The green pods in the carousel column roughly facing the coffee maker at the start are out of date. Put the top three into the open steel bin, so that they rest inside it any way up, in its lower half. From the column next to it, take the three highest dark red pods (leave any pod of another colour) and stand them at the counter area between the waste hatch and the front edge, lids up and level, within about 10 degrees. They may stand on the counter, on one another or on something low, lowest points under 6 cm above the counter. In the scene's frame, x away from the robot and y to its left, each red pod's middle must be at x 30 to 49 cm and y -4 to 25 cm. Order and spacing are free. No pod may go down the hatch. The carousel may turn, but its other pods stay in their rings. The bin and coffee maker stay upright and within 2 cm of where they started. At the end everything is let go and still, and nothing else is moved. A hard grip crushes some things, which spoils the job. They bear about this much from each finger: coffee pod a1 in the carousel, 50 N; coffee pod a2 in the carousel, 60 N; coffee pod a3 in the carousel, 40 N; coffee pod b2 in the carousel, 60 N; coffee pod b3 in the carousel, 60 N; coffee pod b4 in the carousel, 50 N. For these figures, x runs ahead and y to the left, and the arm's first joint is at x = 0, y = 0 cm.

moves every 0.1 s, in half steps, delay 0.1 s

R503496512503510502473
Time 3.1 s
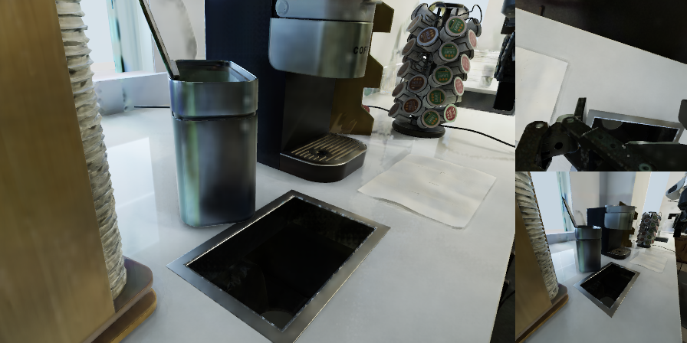C525 R579527351489596475463472411089e675439291

R508492525506520502473
R515486545511538506476
R523480562515552507485
R529474572521564506494
R534472576523570506500
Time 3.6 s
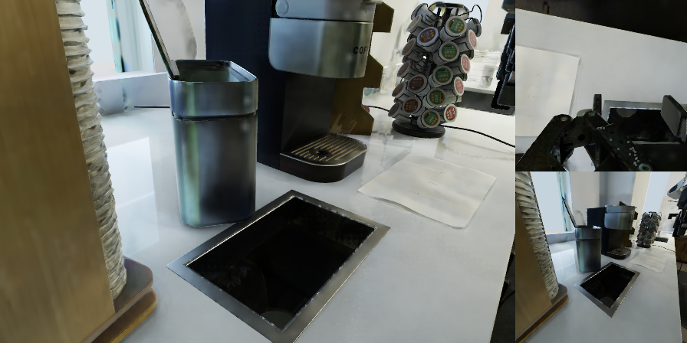C525 R580525360483597482445475420062e675440288

R536472577526572503500
R537474576524574502500
R537476576526574500500
R537476578525576497500
R539476582527576496500
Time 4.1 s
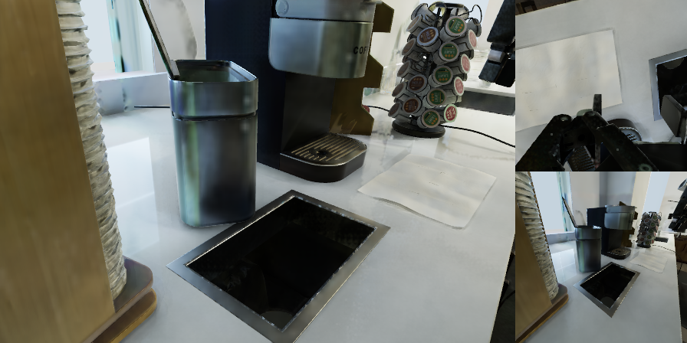C525 R586520375478597504416483449062e674441279

R539476585528576494500
R542478592529574492500
R542482598527574491500
R545486610530574488500
R546486621531572487500
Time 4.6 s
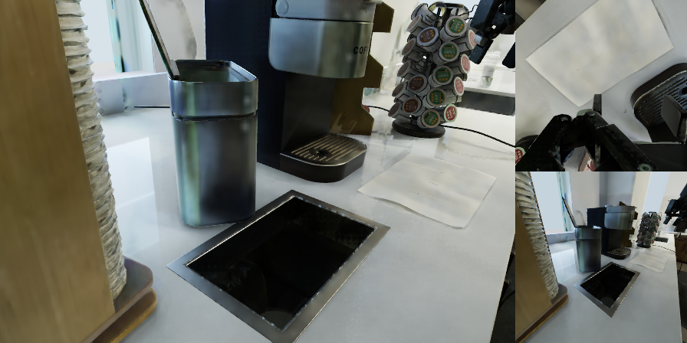C525 R593516391489595528401492490062e665440274

R550490645538568484500
R554492661542562482500
R557504676549544483500
R557514681555528482500
R554528682558506485500
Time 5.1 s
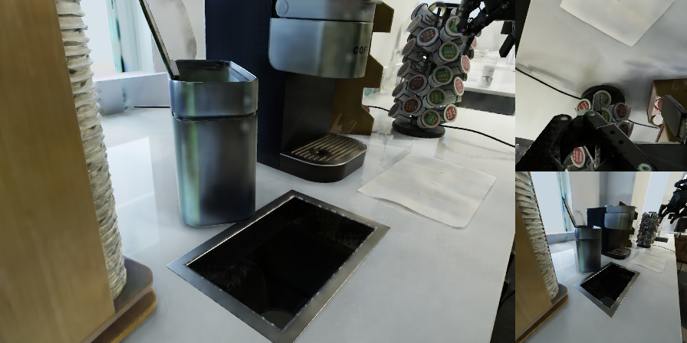C525 R604514419513582555403500523062e650436281

R548530664556494488500
R532532623541488494500
R523528603534488496500
R511518583524490499500
R508512586527490498500
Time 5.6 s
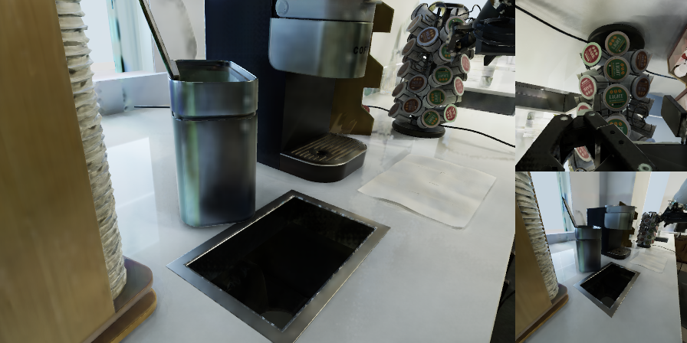C525 R614521441515563577402502518062e640434297

R506510582523490500500
R508518593524490502500
R509528604523492503500
R506532602520494503500
R504532595517496504500
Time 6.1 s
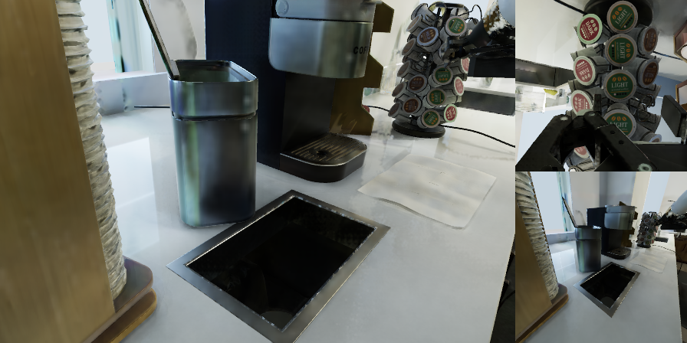C525 R617525455512551585401502513062e640435311

R498522576513498503500
R493512556510500503500
R491500537507500501500
R491494521507500501500
R492490514
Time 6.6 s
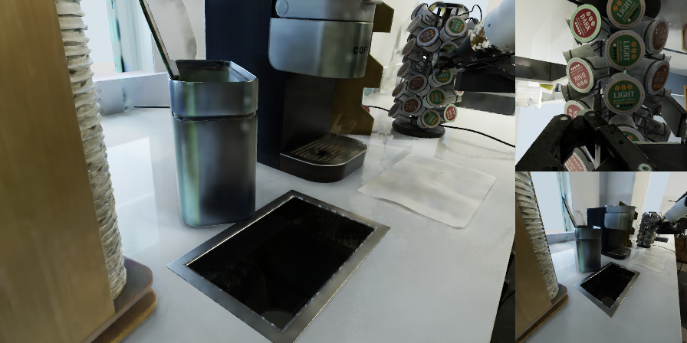C525 R617529464511548587401500512062e642437322

R495490509
R495490509
R497490507
R497492507
R496496505
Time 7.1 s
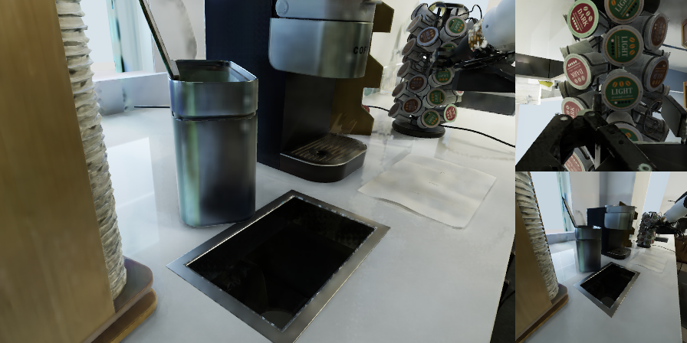C525 R617528465511546588401500512062e642437322

R500498503
hold
hold
hold
R506506512500498500500
R510512523
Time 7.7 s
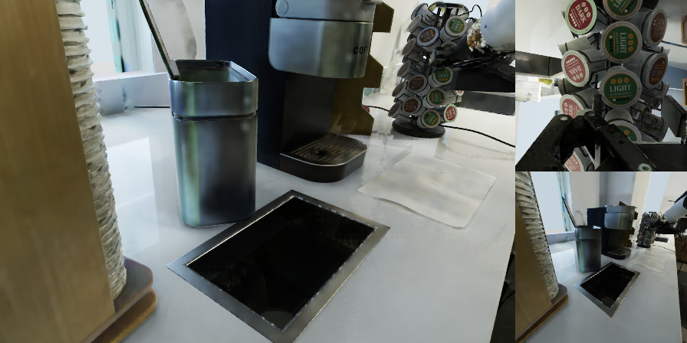C525 R617528465511545589401500512062e642438323

R514516534499496502500
R517520539497496500500
R517520537
R513518531497496500500
R510516526
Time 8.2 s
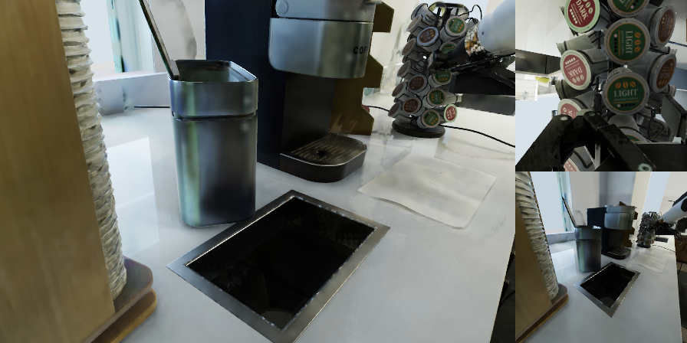C525 R618530471509544589401501510062e643439328

R507514523
R506510518
R506508512
R506506505
R506504502
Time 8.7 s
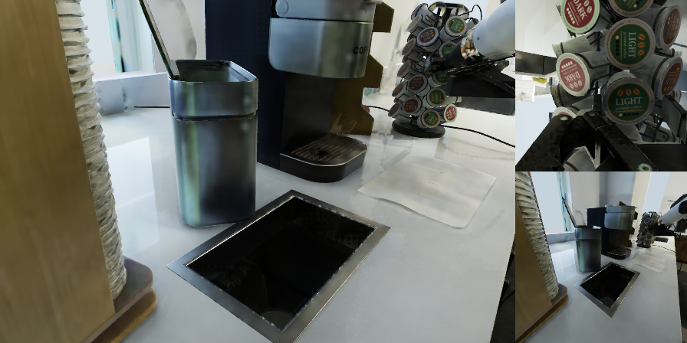C525 R618532474508544589400501509062e644441332

R507502498
R507500498
R507500498
R502500497
R502500497
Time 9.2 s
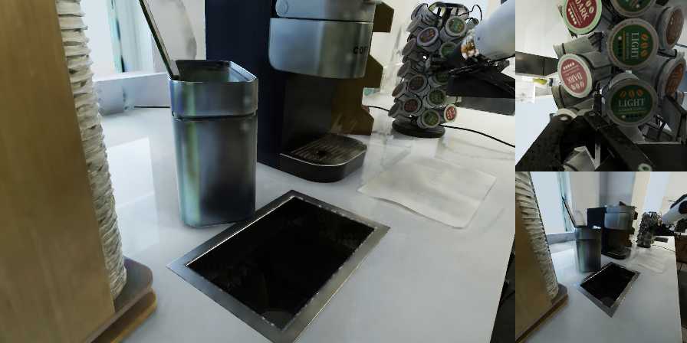C525 R619532475508545589400500509062e644441332

hold
hold
hold
hold
R500498500500500500478
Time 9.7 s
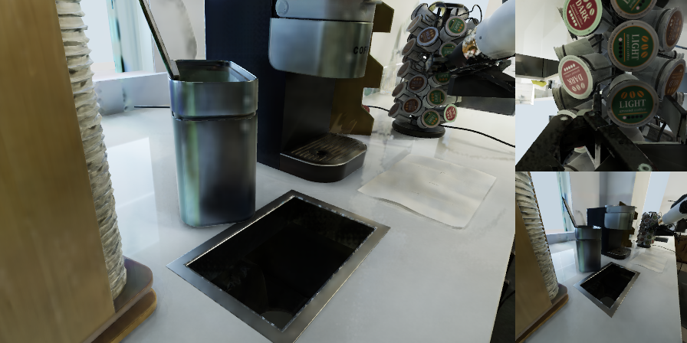C525 R619532474508545589400500509062e644441332

R500498500500500500478
R500498500500500500481
R501500498500500500490
R501500498500500500491
R501500498500500500491
R501500498
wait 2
R500498500
R498498499
R498498499
R498498499
hold
R495498493500506500490
R490496490500512500490
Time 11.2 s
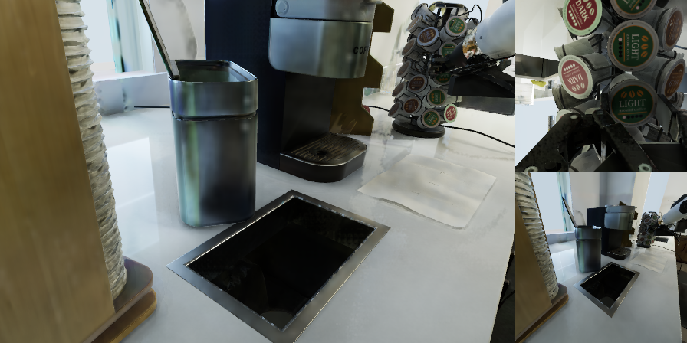C525 R619532474508546589400500509049e644441332

R482494491500524500490
R476494491501532496490
R473496492502538494490
R475500493501540493490
R483504492499534494490
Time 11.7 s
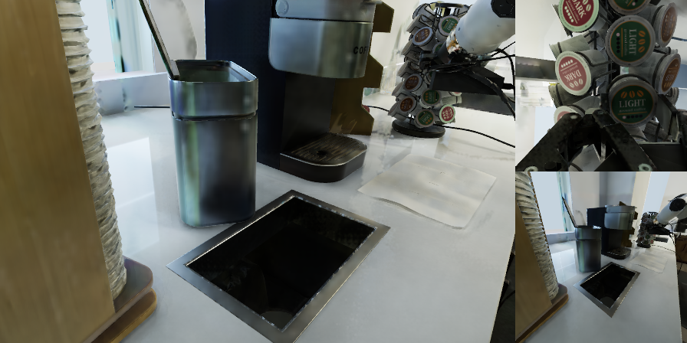C525 R614530475521546586403497525049e642441332

R489508494499528494490
R496508489498520493490
R498508483497514495490
R492500471497508495490
R486494460497506495490
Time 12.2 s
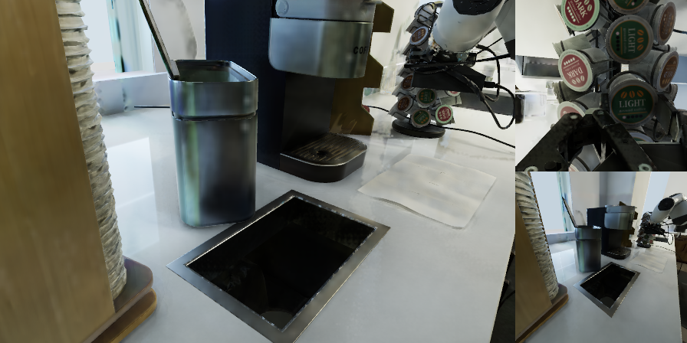C525 R613530473531545584407498536049e639441331

R483486451498504496490
R482476439499504494490
R486474440499504494490
R491470447501504493490
R497470459501504493490
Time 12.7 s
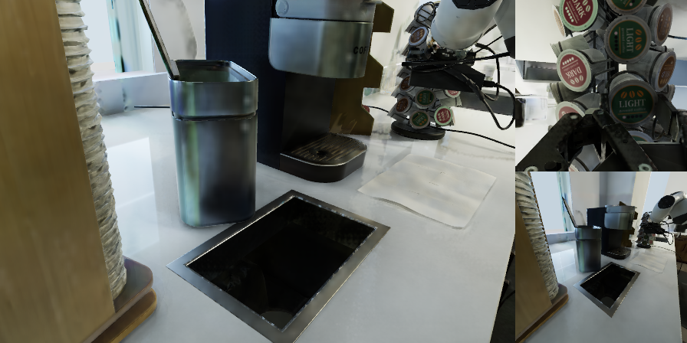C525 R609529468530547583407497536049e639440328

R502472471502504491490
R505472481503504493490
R506472487503504493490
R506472487503504493490
R504472488503504493490
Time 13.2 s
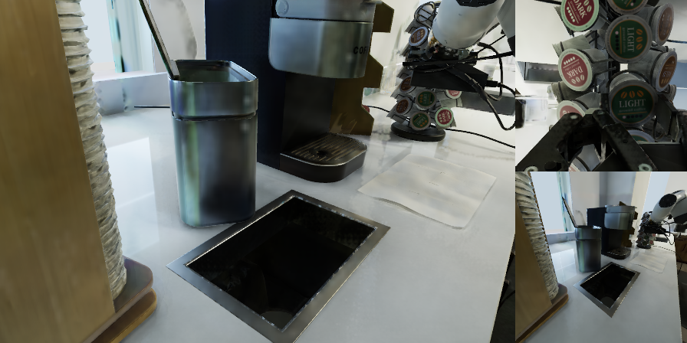C525 R609529466531548583407498536049e638439326

R504472488503504493490
R503472493504504495490
R502474497
R502480501
R502488504
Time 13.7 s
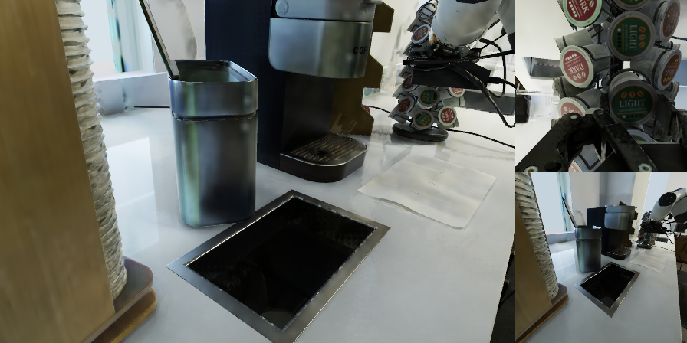C525 R609526464534546582407500538049e638438324

R499496504
R499502504
R499504504
R499504504
R499506504501498498490
R499508504
R499512504504498498490
R500514503507498498490
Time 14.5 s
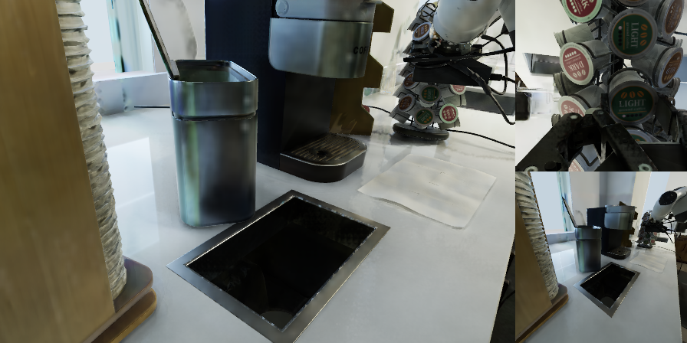C525 R610525464534545583407501538049e638438323

R500518503508498499490
R499520504508498499490
R499522504510500500490
R499524504509500502490
R499528504509500502490
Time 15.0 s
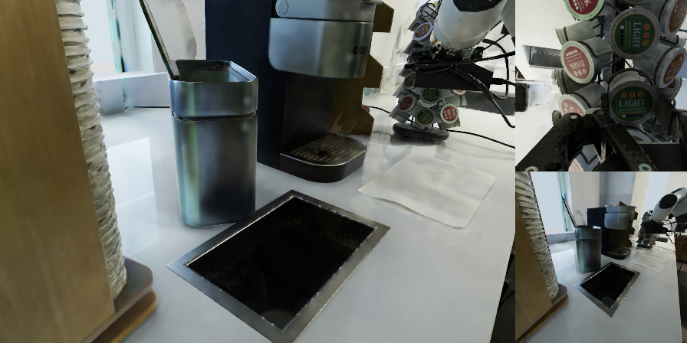C525 R610525464534541585407502537049e638438323

R499530504509498502490
R502532507507498503490
R503534510506496502490
R506538512505496504490
R509540515503496502490
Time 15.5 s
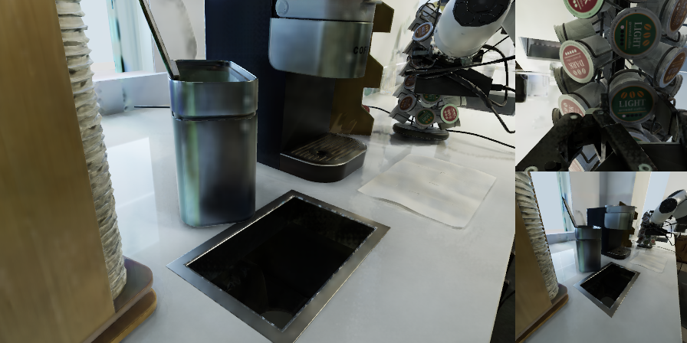C525 R610526464533535587406502535049e637438323

R512542517502496504490
R516544518501496506490
R516546518499498507490
R518548517498498506490
R513550513497498507490
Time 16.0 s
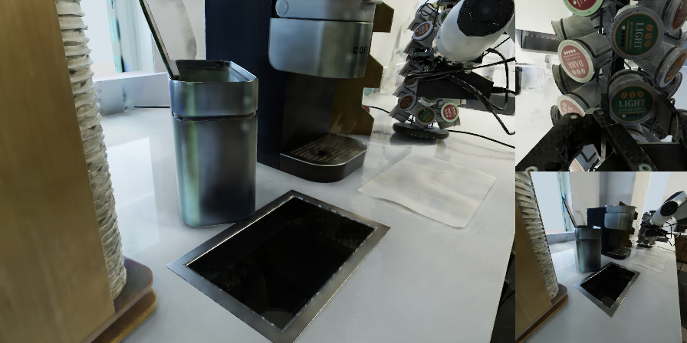C525 R611525466532532589406502533049e638438324

R508548512495498506490
R507548511495498506490
R507548511494498508490
R507548511494498508490
R505544509494500508490
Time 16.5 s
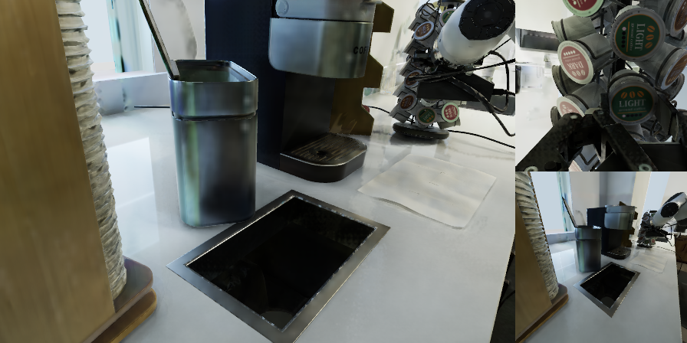C525 R612527466531532589405502532049e638439325

R502534507495500506490
R502520507
R498504506
R497504500
R497506498
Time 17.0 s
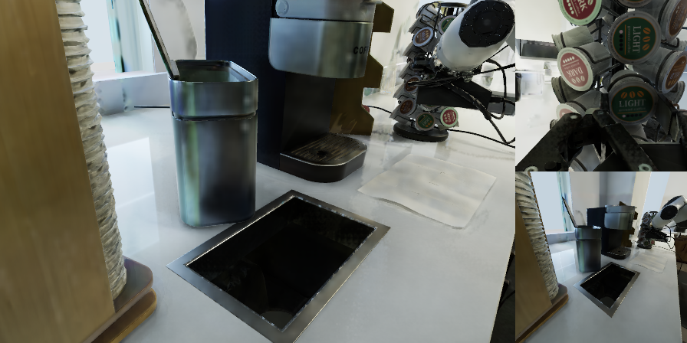C525 R613531468530534589405500533049e638440328

R498506496
R498506496
R498506496
R500506497498498499490
R502506497
R506504499500494500490
R509502502500492500490
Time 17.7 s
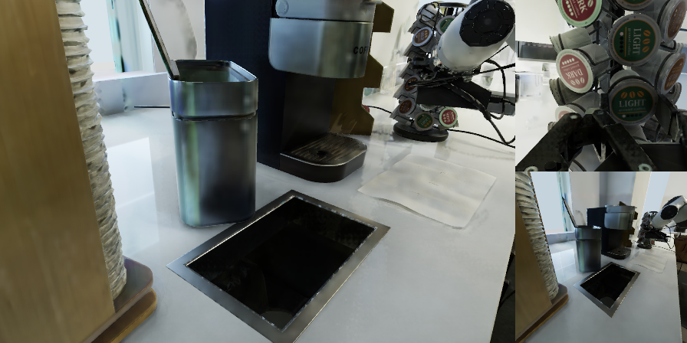C525 R612532468529535589405500531049e638440328

R510500503500492500490
R513498503500492500490
R513498503500492500490
R513498503500492500490
R512498504500492500490
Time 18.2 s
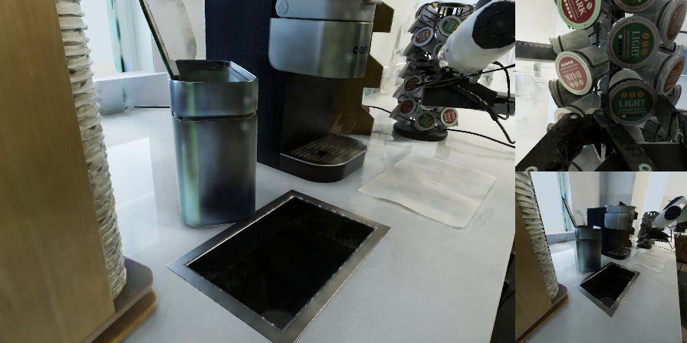C525 R613532469525535590404500527049e639440328

R512498507500492500490
R511498512
R512498514
R509498517
R507498523
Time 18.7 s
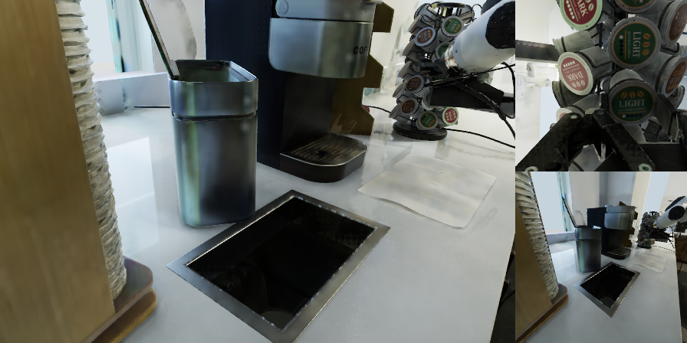C525 R615532470522535591403501523049e640440329

R504498521
R505498522
R507498523
R505498522
R505498519
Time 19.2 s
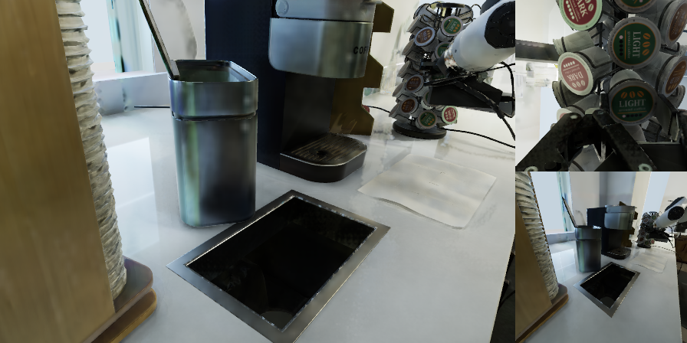C525 R616532473521535591403500523049e640441331

R503498515
R503498512
R503498510
R502498507
R501498506
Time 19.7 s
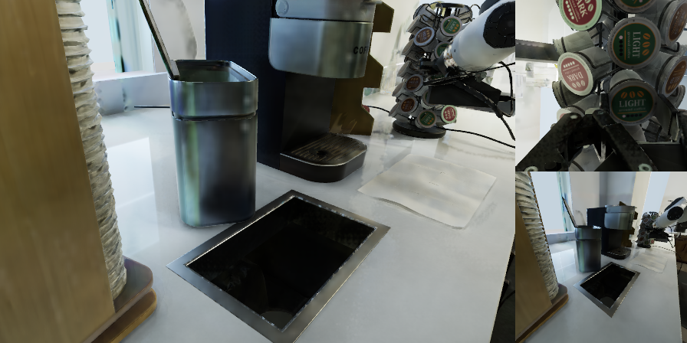C525 R617532474521535591403500523049e640441332

R502498504
hold
hold
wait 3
R500496497506500499490
R498496496512500497490
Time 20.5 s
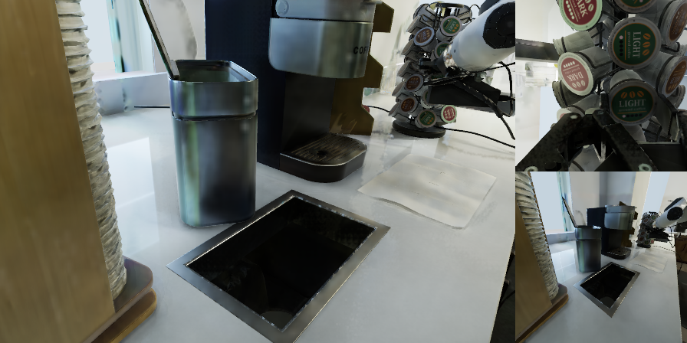C525 R617532475521535591403500522049e640441332

R498494493518502497490
R499494489521502496490
R493492479522502497490
R493492474522502497490
R490490464518504497490
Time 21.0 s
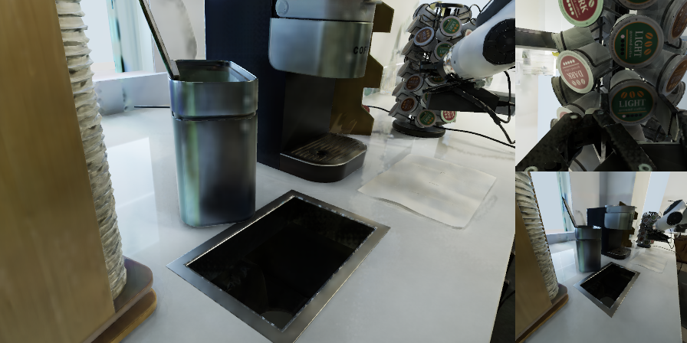C525 R617532475521526594402501522049e640442333

R485488455514502498490
R481482447510502500490
R482478437507500501490
R485474429507500501490
R489470424506502499490
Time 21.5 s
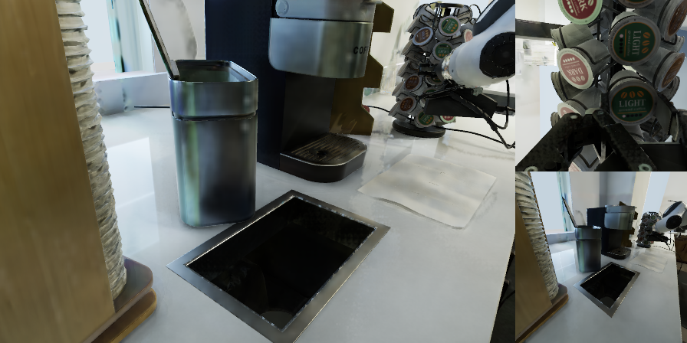C525 R615531472521522595402500522049e639441330

R492470430506502499490
R494470437506504499490
R497474449504504501490
R498480458504506501490
R500484464504504501490
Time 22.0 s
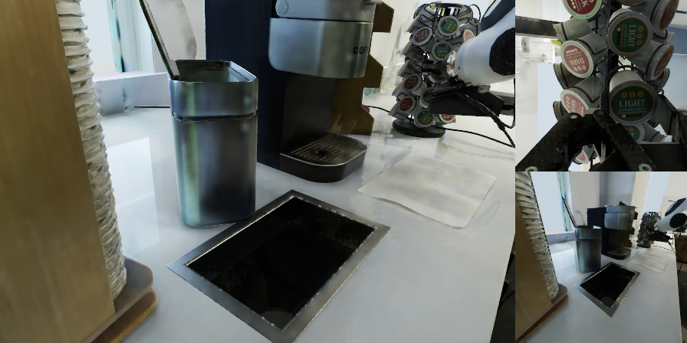C525 R614528467521521595402501521049e639439325

R501488467504504501490
R499488469504504501490
R499488469504504501490
R498486473504504501490
R499488479
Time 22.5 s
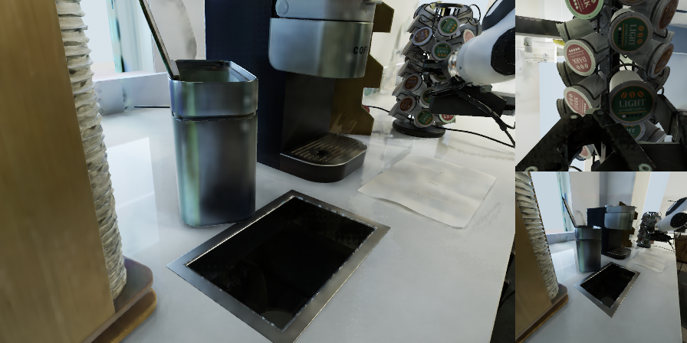C525 R614528464522521595402500522049e638438323

R502492488
R502498497
hold
R501504506
R499504507
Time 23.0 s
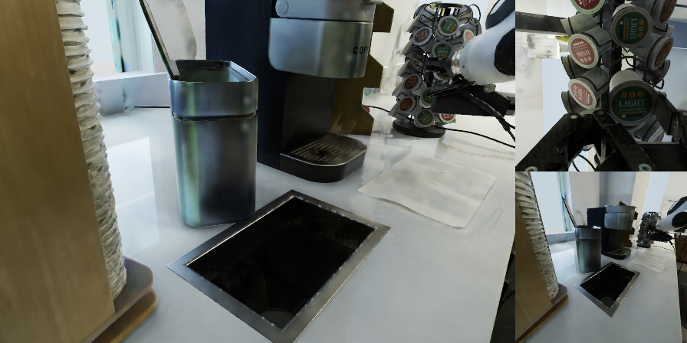C525 R614526462522519595403500523049e638437321

R499504507
R499504507
R499504507
R499504507
R499504507
R499504507
R499504507
R499502507
R499502504
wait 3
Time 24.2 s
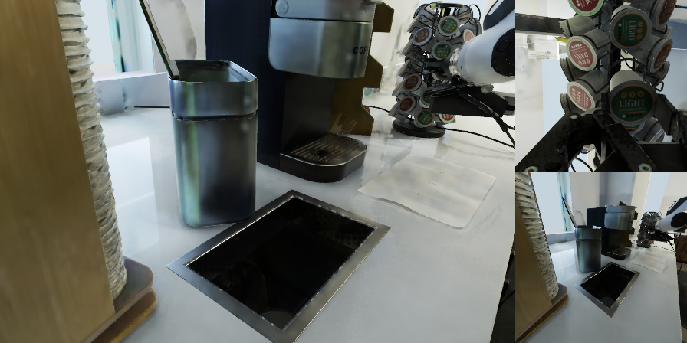C525 R614527463522520595403500523049e638437321

hold
R494488472494500501490
R487478446489500501490
R469462401476498504490
R452444362465496505490
R439432333457496506490
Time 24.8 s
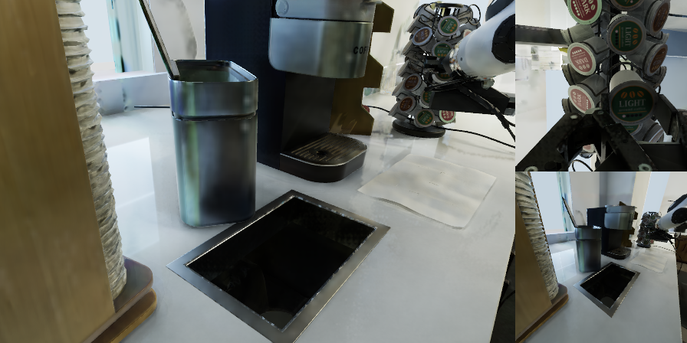C525 R612527458523528593403498525049e638437317

R453438357466494504490
R457444361468494502490
R475466388473494502490
R465472380468492502490
R470478399473490502490
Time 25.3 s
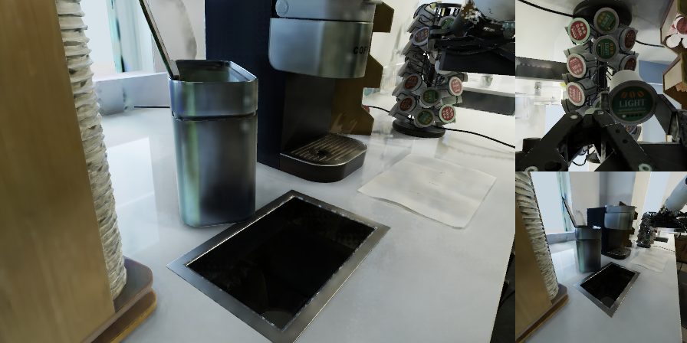C525 R601517435521552583403499525049e640434293

R457470384466486504490
R468474405475486503490
R451470382470478502490
R439466362466470501490
R418464340462458500490
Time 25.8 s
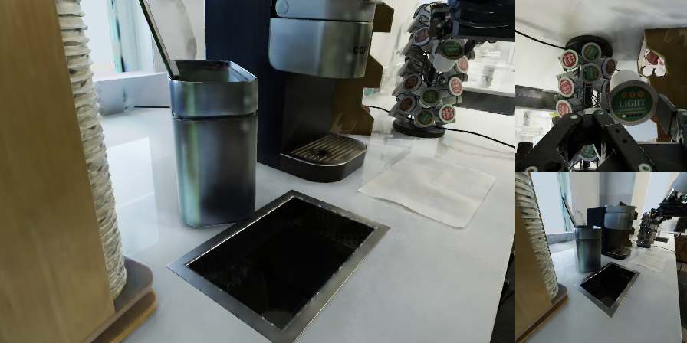C525 R590513418512568572401499517049e648436281

R406460330463448498490
R401464332467438497490
R402470337471432495490
R401476352475426493490
R400480366476424491490
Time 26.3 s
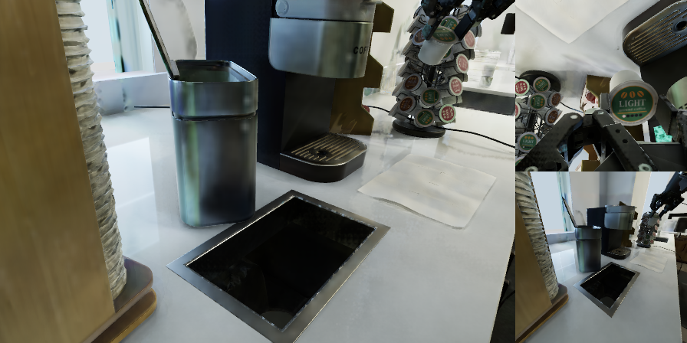C525 R568506389489582556402500481049e664439277

R396482386480426489490
R392480404482426488490
R392480427486432486490
R392484447487436484490
R390488468490440484490
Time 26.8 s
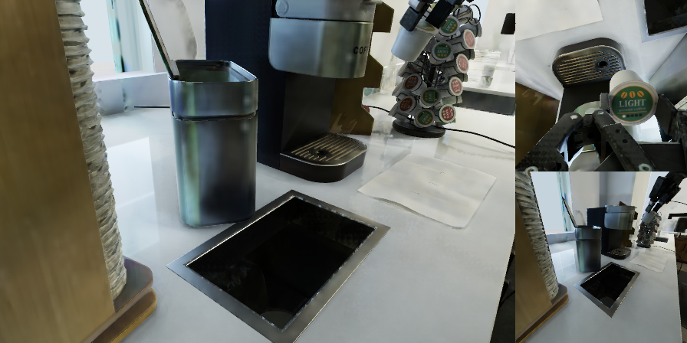C525 R549502370473588539419501441049e669438285

R387492481492442484490
R383494496495442483490
R380496506495442483490
R377496517498444483490
R372496526501444483490
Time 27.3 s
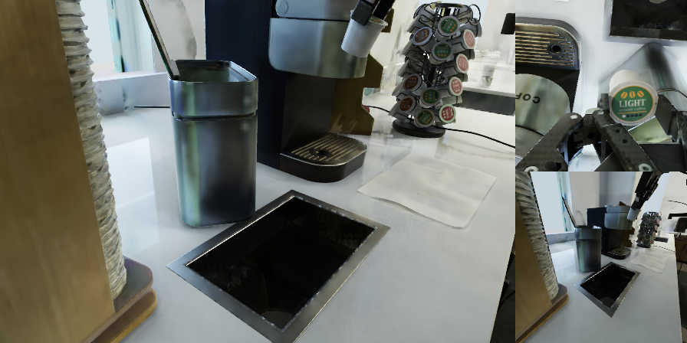C525 R532502367469591527441504419049e658435296

R370496532502444484490
R366498534502442484490
R366498536502446484490
R365498538504448483490
R368500540504454483490
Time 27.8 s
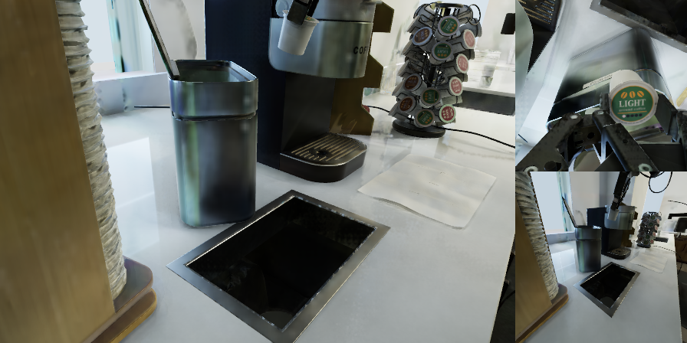C525 R508502372470594517475509404049e634436306

R368502540502458481490
R378518541499466482490
R382532542498472480490
R404560536495478481490
R423580533494484482490
